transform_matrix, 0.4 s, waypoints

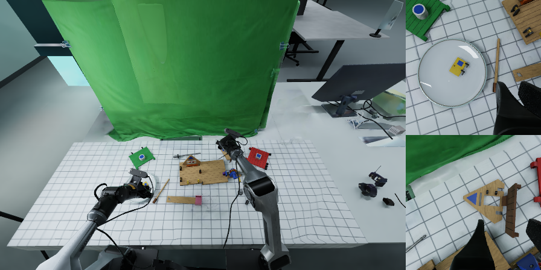R 514 -173 115, 46 -16 -87, -44 -90 -6, 59. L 257 242 140, 46 -16 -87, -32 -95 1, 23. Camera -58 -43 899, 65 2 -76, 2 -100 -1
right matrix: 0.771 -0.438 0.463 0.514 -0.411 -0.897 -0.163 -0.173 0.486 -0.064 -0.871 0.115; gripper: 0.059
left matrix: 0.830 -0.318 0.458 0.257 -0.272 -0.948 -0.164 0.242 0.486 0.012 -0.874 0.140; gripper: 0.023

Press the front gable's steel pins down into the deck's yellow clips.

right matrix: 0.744 -0.509 0.434 0.520 -0.447 -0.861 -0.243 -0.201 0.497 -0.013 -0.868 0.101; gripper: 0.060
left matrix: 0.832 -0.318 0.455 0.257 -0.273 -0.948 -0.164 0.242 0.483 0.012 -0.875 0.139
